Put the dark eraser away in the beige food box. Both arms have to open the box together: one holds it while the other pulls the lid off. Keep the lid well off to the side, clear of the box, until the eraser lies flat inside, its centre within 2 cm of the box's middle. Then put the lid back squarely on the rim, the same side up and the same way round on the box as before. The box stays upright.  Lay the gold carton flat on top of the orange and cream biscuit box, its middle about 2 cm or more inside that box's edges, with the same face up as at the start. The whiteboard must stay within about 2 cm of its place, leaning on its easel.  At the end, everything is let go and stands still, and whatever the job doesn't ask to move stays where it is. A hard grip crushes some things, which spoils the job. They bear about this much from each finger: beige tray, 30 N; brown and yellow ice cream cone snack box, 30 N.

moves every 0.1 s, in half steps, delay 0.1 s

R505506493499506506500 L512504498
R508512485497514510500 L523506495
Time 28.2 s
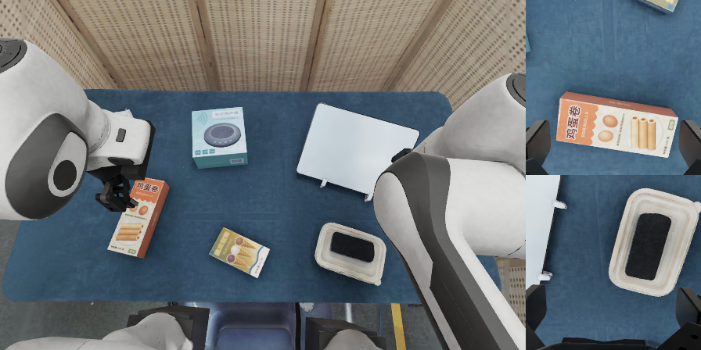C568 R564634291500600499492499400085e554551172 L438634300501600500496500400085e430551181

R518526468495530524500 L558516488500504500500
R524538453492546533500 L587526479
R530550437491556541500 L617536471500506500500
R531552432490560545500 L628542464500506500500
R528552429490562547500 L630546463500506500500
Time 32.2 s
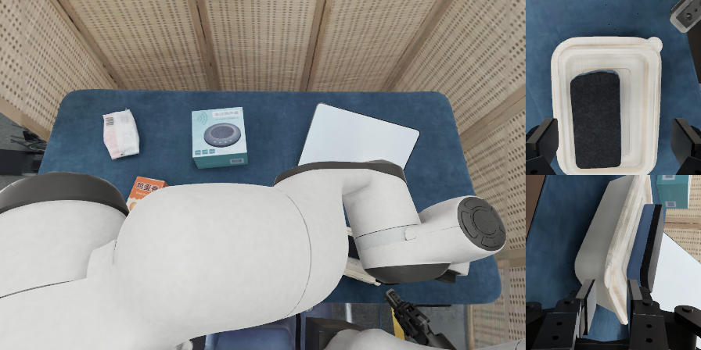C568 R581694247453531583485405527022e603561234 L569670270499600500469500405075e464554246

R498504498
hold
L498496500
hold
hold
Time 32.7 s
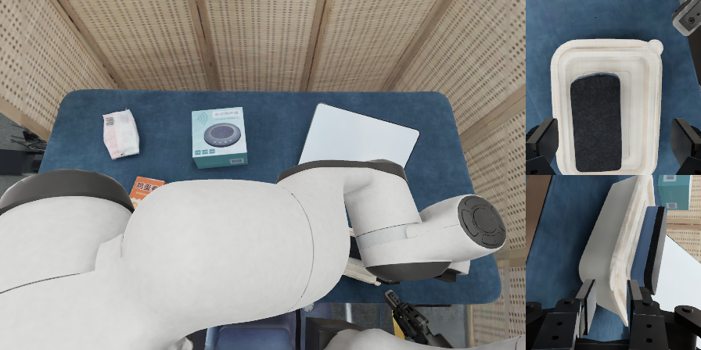C568 R581695247452531582485405527022e604562235 L570670270498600500469499405075e465555247

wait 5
L491508505502500502500
L487518510501500504500
L475542523505498511500
L465566534504496517500
L463586535504496519500
L467598534501496520500
L481596522500496514500
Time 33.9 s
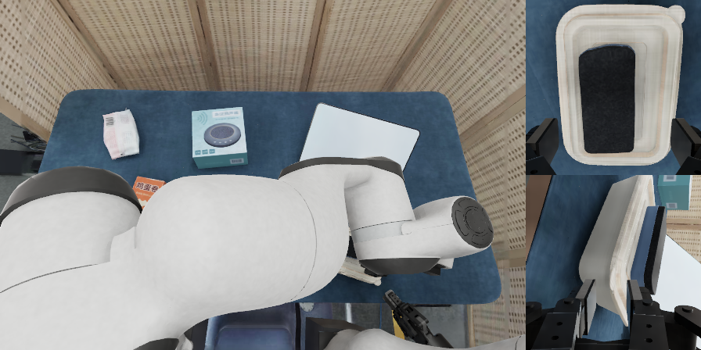C568 R581695247452531582485405527022e604562235 L563677275490599505470501405075e467556249

L496586512497496508500
L508572503
L516562500
L518546500
L518536500
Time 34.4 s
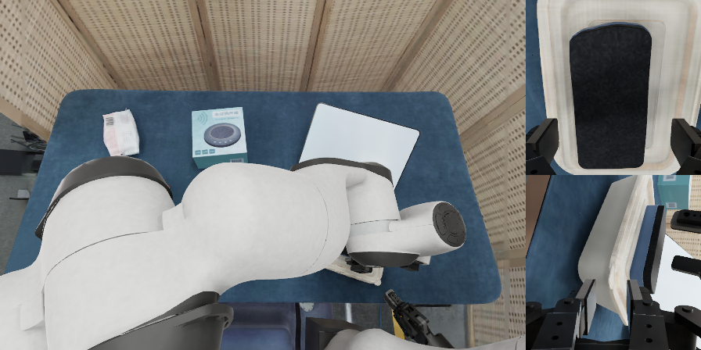C568 R581695247452531582485405526022e604562235 L560690277484599504471499404075e471561254

L516526500499500496492
L516518502499500496492
L516514502499500496493
L514514502
L514514502
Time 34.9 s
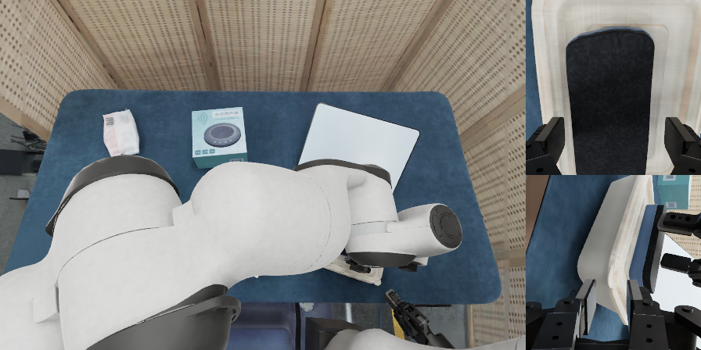C568 R581695247452531582484405526022e604562235 L560692277484599504471499404067e473563255

L514514502
L512514500
L510512499
L506508499
L502502500
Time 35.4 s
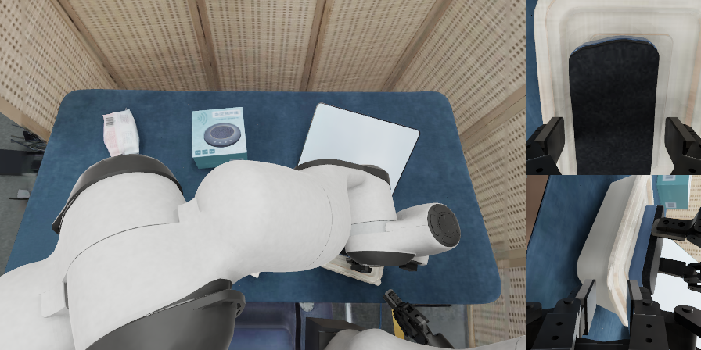C568 R581694247452530582485405526022e604562235 L562694277485599504471499404067e473564256

L500498500500500500468
L500496502502500500468
L498496502502500500469
L498496500502500500485
L496498499500500500486
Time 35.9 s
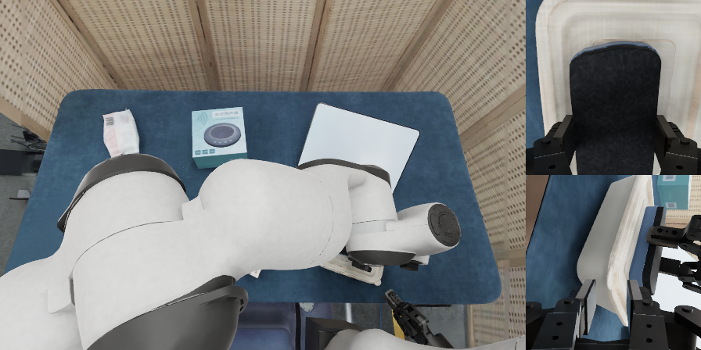C568 R581694247452531582485405526022e604562235 L562694277486599504471499404049e474564256

L496498499500500500486
L496498499
L496496499
L496496499
L496496499
L496496499
L496496499
L496496499
L496496499
L496498499
L496498499
L496498499
L496498497
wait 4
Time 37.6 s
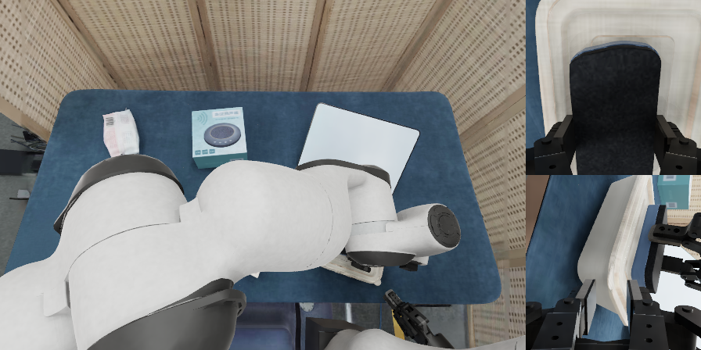C568 R581695247452531582485405527022e603562235 L562693277485599504471500404049e472563255

hold
L500486500
L500472500
L466462510500510500490
L431456519498522500490
L383466531498536502490
L352476539498544500490
L331486544498548500490
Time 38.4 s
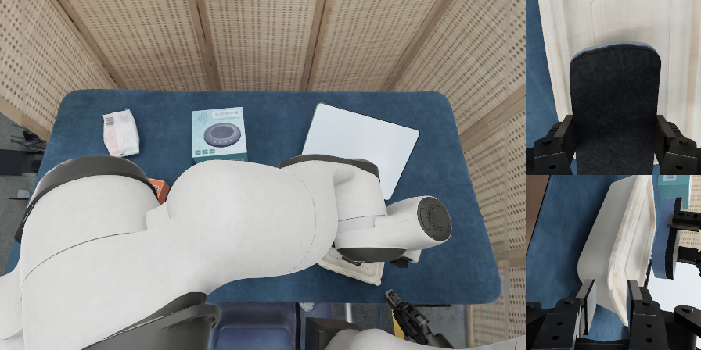C568 R581695247452531582485405527022e603562235 L554689281486599506460500408049e467558252

L323492541498550500490
L325492539500552500490
L330492536500552500490
Re500506512 L365512527502544500490
Re500506512 L401532517502534500490
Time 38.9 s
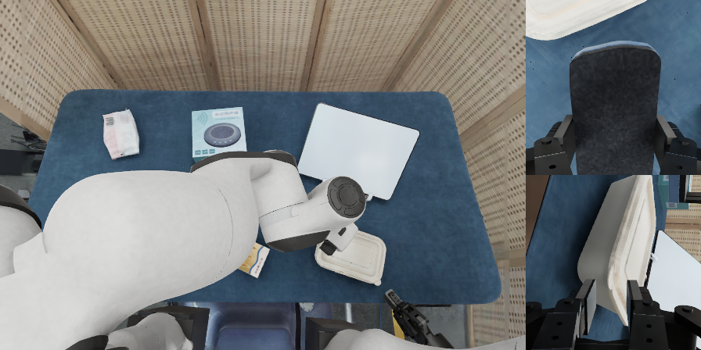C568 R581695247452531582485405527022e603562235 L519689292489599509432499427049e453549244

L449560505500520500490
L484582500500514500490
L506584501498508500490
L518584498
L522570499
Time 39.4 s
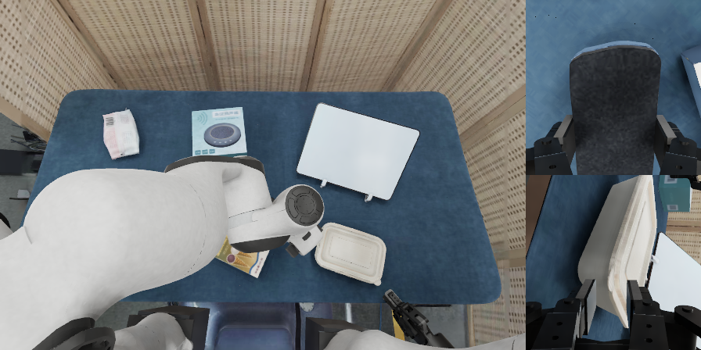C568 R581694247452531582484405527022e603562235 L510697292489599513426500433049e451549244

L526554505
L525536511498500500520
R500504500 L524522513500500500520
R500504498 L522516513502502500520
R500504498 L521512511502502500511
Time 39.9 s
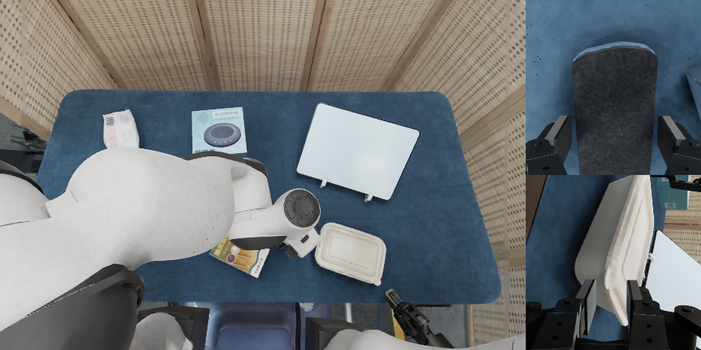C568 R581694247452530582485405526022e603562235 L510704291490599510426499433063e453552251

R500504498 L519514511
R502504500 L519514511
R502504500 L517514508
R504502501 L511514506
R504502501 L506510503
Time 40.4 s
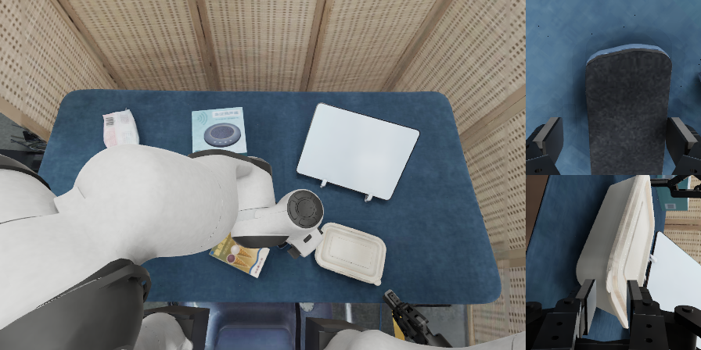C568 R581694247452531582485405527022e603562236 L512704293490599511425500433069e454553253

R504502501 L502506502
R504502501
L496480499496502497500
L496462499493502495500
L500450498487504490500
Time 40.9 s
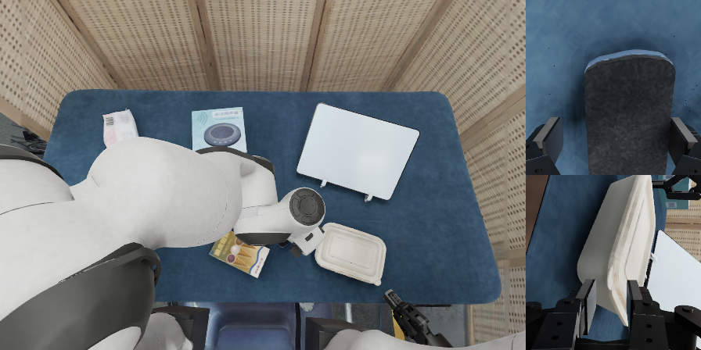C568 R581694247452531582485405527022e603562236 L513706293490599510425499433069e454554255

L500442500483506488500
L498438502483506488500
Re500506512 L494438499483506488500
Re500506512 L516450498472510480500
L536462499459514472500
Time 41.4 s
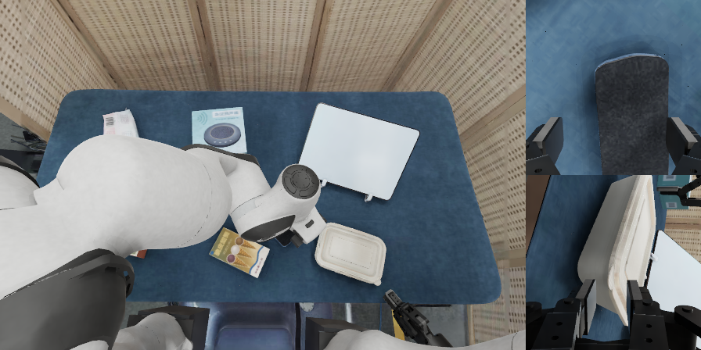C568 R581694247452531582485405527022e604563237 L517699293499600498424498435069e450553254

L558476504450516465500
L576488506445516460500
L592500506439516456500
L602506504434516453500
R497500510 L609508502432514451500
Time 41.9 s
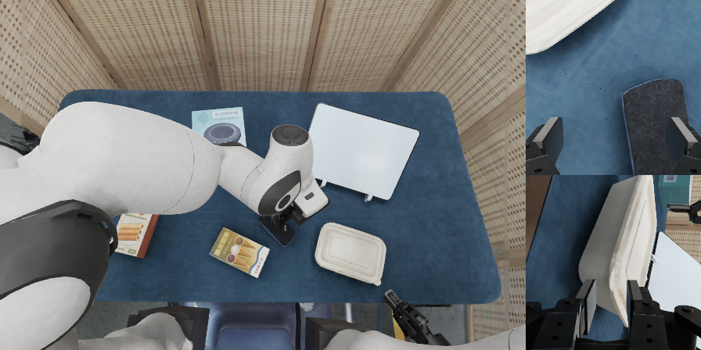C568 R581695247452531582485405527022e603563238 L526695295514593467416494445069e444560266

R491504519 L611504501430514448500
R484508526 L604508494440510452500
R478510531 L595512484447508457500
R469510532 L580520472460506464500
R468510530 L568522463468506469500
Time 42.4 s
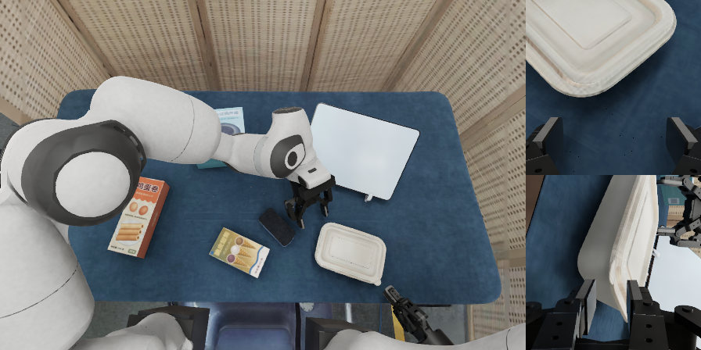C568 R581696251453531583484405527022e603564240 L540701295528573438412494453069e440580287

R469510524e495508522 L555514465477504477500
R471510520e495506520 L544504470485502480500
R476506515 L533490482490502485500
R479504509 L523478491494500487500
R483500506 L519474496495500489500
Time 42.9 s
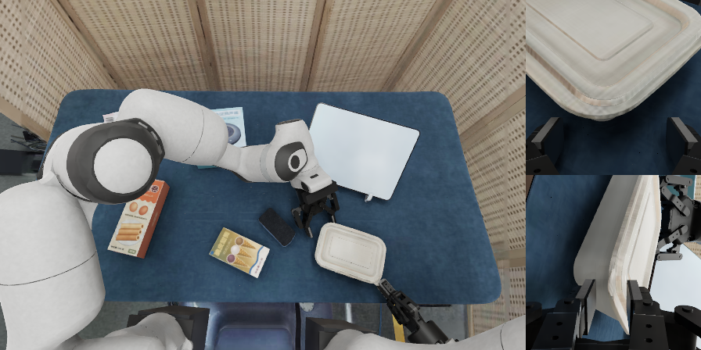C568 R579697254453531582484405527022e602565243 L545707290532565431411496455069e440592293

R485500504 L517474496497500490500
R487498504 L517474496497500490500
R487498506 L515474494497500490500
R487498504 L513476496497500492500
R492500503 L506482497
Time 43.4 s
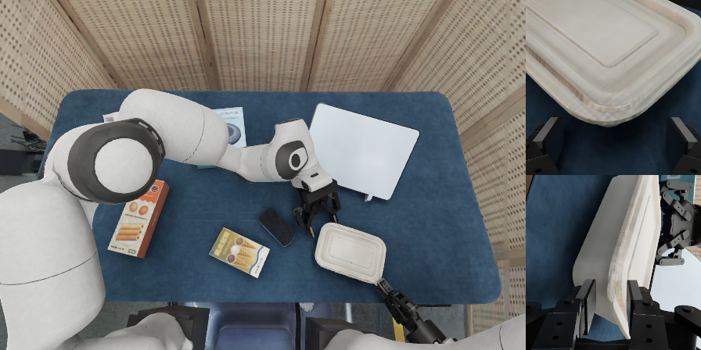C568 R578697254452531582484405527022e602565244 L546705290534563430411498455069e441592293

L500488498
L496492499
R504500499 L494496501
R504500499 L494496501
R504500499 L494498501
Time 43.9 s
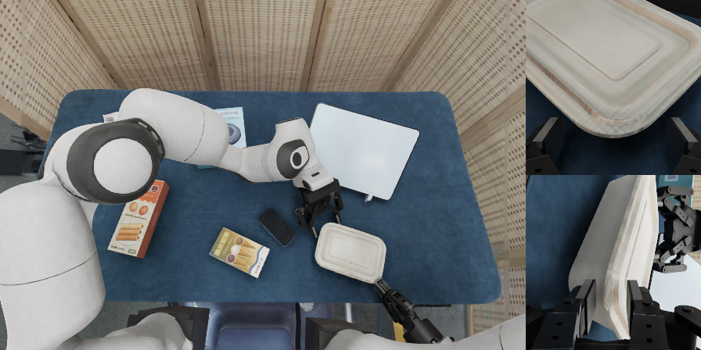C568 R577697254452530582485405526022e602565244 L548704290535561429411500455069e441592293

R504500499 L494500499
L494502497
L494502497
L496504497
L496504497
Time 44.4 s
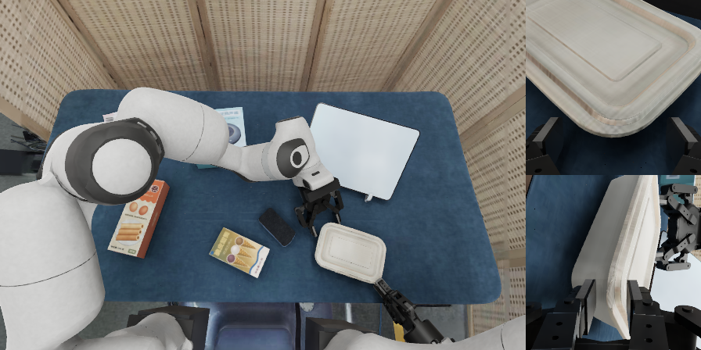C568 R577698254453531582485405527022e602565243 L548703290535562430410500455069e441591293

L496502497
hold
hold
hold
hold
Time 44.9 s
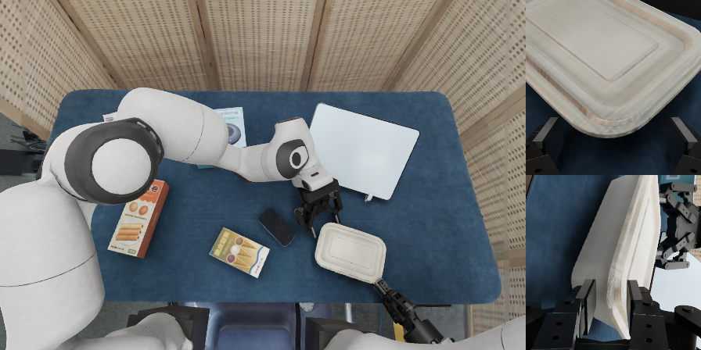C568 R577697254452531582485405527022e602565243 L547703290535562429410499455069e441591293

hold
hold
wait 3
L504504497
L509506493
L509508491
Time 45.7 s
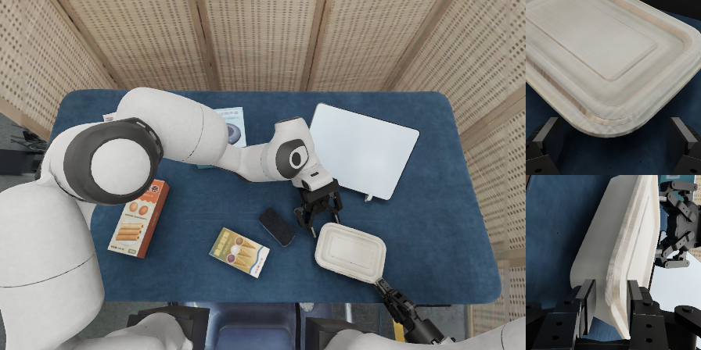C568 R577697254453531582484405526022e602565243 L547703290535562430411499455069e441591293

L511510489
R498500500500498502478 L511508491
R498500500500498502478 L513506494
R498500500500498502481 L513504496
R498500500500498502494 L510504497
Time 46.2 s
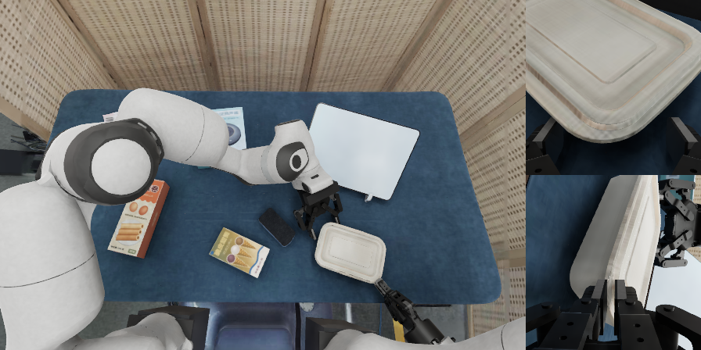C568 R577697255452531582484405526006e602565243 L547704288535562430411499455069e441591293

R498500500500498502494 L510504499
R498500500500498502494 L510504499
L510504499
L508504499
L506504501
L504504503
R490500511 L509504495
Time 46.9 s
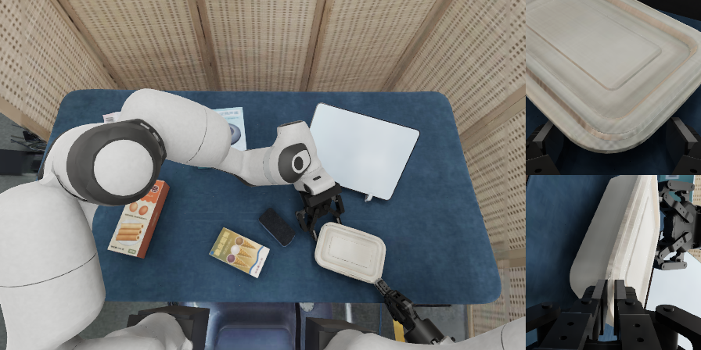C568 R577697255452531582485405526006e602565243 L548704288535562430410500456069e442591293

R481500522 L516502488
R483500522 L516502486
R488502517 L514502488
R488502515 L513500490
R488502515 L513500490
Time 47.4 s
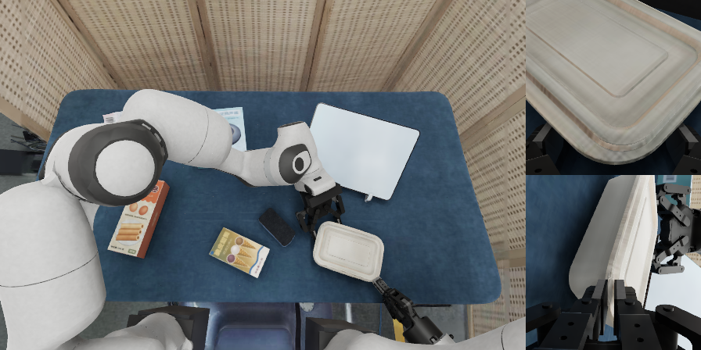C568 R576697256451530582485405526005e602565243 L548705287534562430410499455069e442591292

R488502515 L514500488
R488502515 L513500490
R488502515 L513500490
R488502515 L513500490
R488502515 L513500490
R488502515 L513500490
R488502515 L513500490
R488502515 L513500490
R488502515 L513500490
R488498515 L513500490
R488494517 L513500490
R485486518509502505495 L513500490
R483478518519502511495 L513500490
R483472518528502516495 L513498490
R482468516538502521495 L514498486
R481472508541500524495 L513498481
R480480501539500523496 L513496480
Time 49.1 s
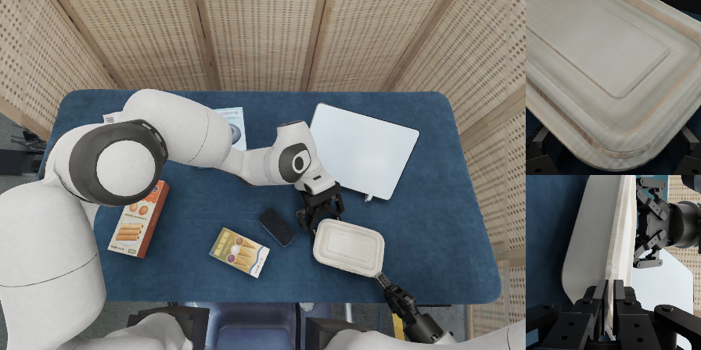C568 R576692259451516585493401514004e606569243 L549705289535563431411500455069e442591292

R480488495534498519496 L513496478
R481494493526498514496 L513496478
R483498492519498509497 L513496480
R485502488514496504497 L510494485
R490500483510496501497 L510494487
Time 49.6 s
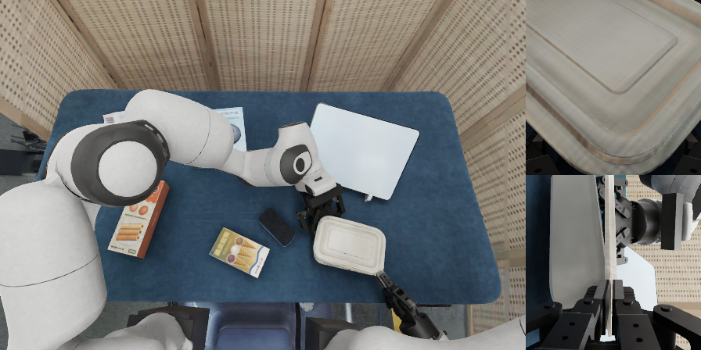C568 R576690259451502587501400503004e615578243 L549705288534563430411500455069e443591292

R495500477508498499497 L510494487
R500500470508498499497 L508494489
R505500464508498499497 L507494491
R509500459508500499497 L505494493
R514502457506500499497 L502496498
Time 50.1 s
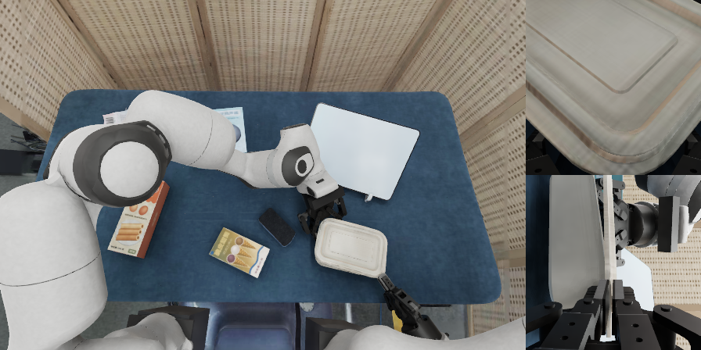C568 R577690257449500586502400501004e616579243 L550705286534562430410499456069e443591292

R511504463 L499496504
R506504469 L495498509
R503504474 L492500513
R503504478 L490500513
R505502478506502497497 L489500511
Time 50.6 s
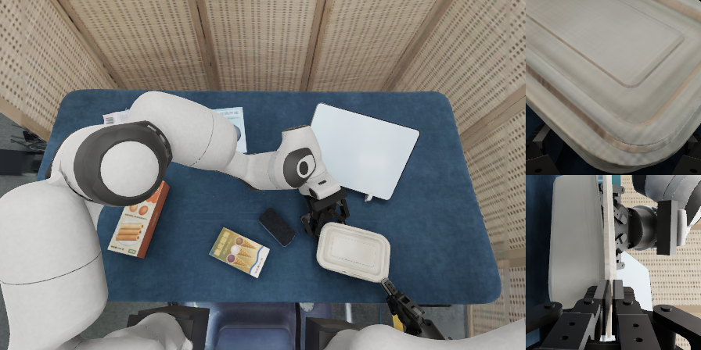C568 R578690255448499586503400501004e618580242 L551704285535561429411499455069e443592293

R505502480506502497497 L491502509
R506502483504504499497 L491502505
R508504485 L494502503
R507504491 L494502499
R504500497 L496502499
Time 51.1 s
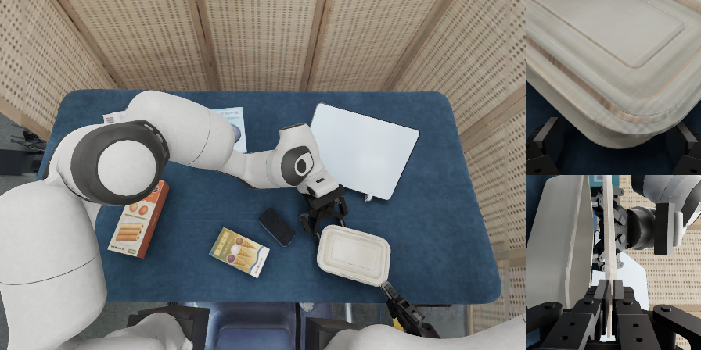C568 R578691252449498586502400499004e619583242 L551704286536561430411499454069e442592293

L496502499
R501496504 L496502499
R499496504 L496502499
R499496504 L496502499
R499496504 L496502499
R499496504 L496502499
R499496504 L496502501
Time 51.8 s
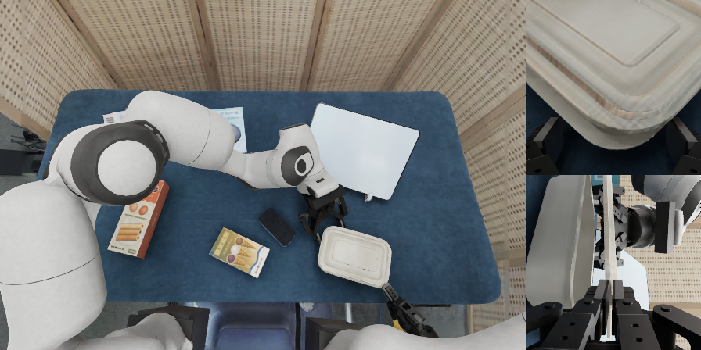C568 R579691252450498586502400499004e620584242 L551704286536561429411499455069e442592293

R499496504 L496502501
R499496504 L498502502
R504482497 L490502511
R509470491 L483502518
R548464490 L476494531
R586464493 L468486540
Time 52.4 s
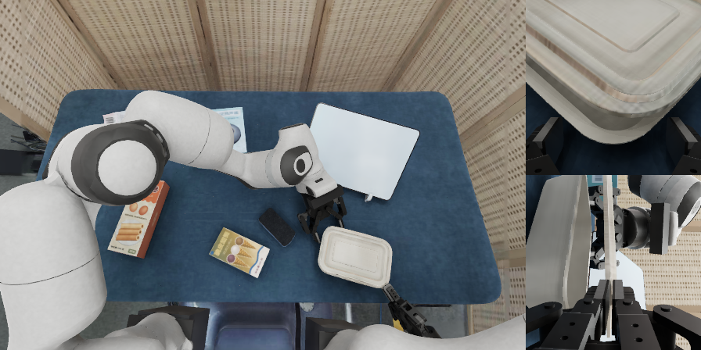C568 R580689251449497586501400497004e619582241 L549705287535561429411499455069e442591293

R629472501 L461456551
R659482505 L456430557
R675492507 L448424545515498510500
R679498508 L445426531526494516500
R679504508e532528474 L441440506541490528500
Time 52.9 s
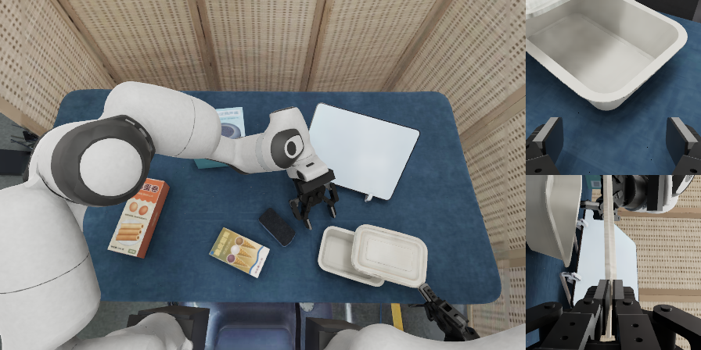C568 R602684252449498586500400497004e618577237 L543698296535563431411500455069e439586290

R678510512e540540473 L432456483553484539500
R679514516 L425470470563482545500
R681518520499504506497 L416476467566482547500
R665524520501504506497 L409478468568482549500
R649528520501502506497 L409476474568480549500
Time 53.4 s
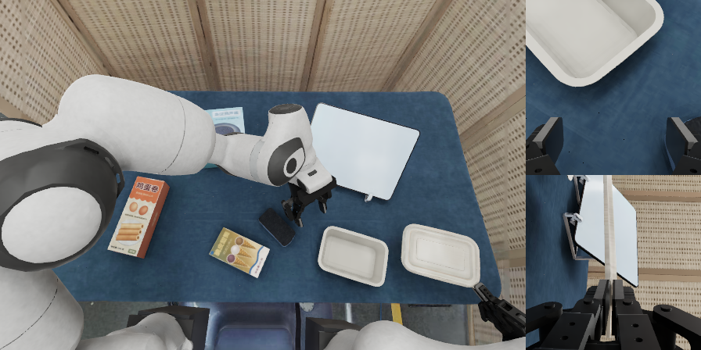C568 R637681252449500586499400499004e622580231 L532691295522588459415496447069e441562270

R611530519503502506497 L412476480568478547505
R582530517503502506497 L413474484571478546505
R550528515503504506497 L421476489563480539505
R532524514503504506497 L431476491558482534500
R522518515501506506497 L448480493543486522500
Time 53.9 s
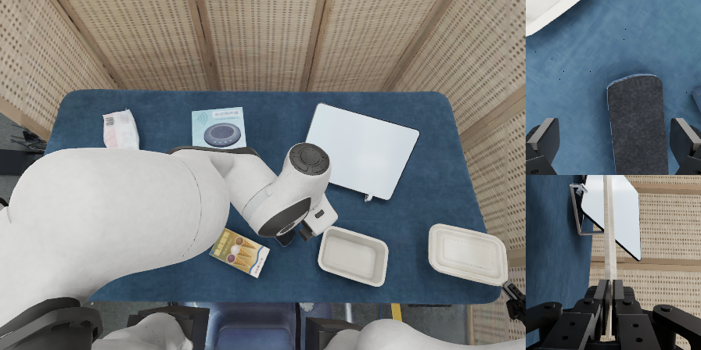C568 R649682253447500585498400499004e627586229 L520688291499600494422495438074e448549246

R518514515501506506497 L462486497532488514500
R518512515501506506497 L478494499520492505500
R518512515501506506497 L488500502510494501500
R517512512501504506497 L494502503506496499500
R511512510 L497504504504496497500
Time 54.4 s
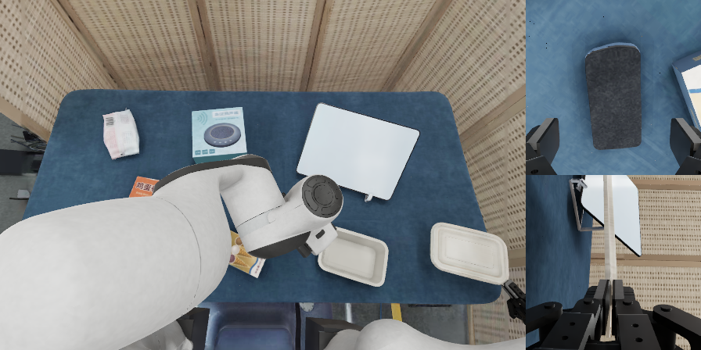C568 R651683254449499586500400499004e628588229 L515685290489599509424498435074e449546235

R505510505 L498504502504496497500
R502504500 L500504498504496497500
L500504498
R502494498
R502494498
